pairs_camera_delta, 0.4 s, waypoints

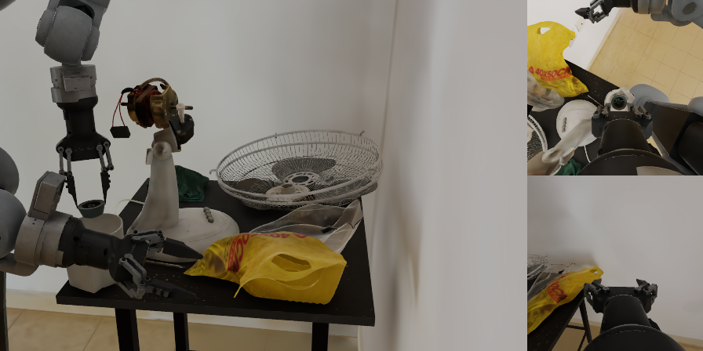R -89 140 817, 96 26 10, 0 37 -93, 102. L -316 46 1066, 5 97 25, -94 13 -32, 48. Camera 618, 0 -93 -38

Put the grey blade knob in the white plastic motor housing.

L: position x=+0 y=+45 z=+17 rotation rx=-0.2 ry=+0.2 rz=-0.2 grip=-44
